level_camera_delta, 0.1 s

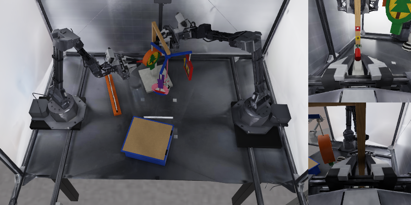R 5 944 1020, -95 1 -31, -31 0 95, 16. L -81 1066 994, 95 0 31, 31 0 -95, 13. Camera 1206, 0 82 57, 100 0 0

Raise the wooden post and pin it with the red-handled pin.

R501473500503500504484 L503501501500500500487
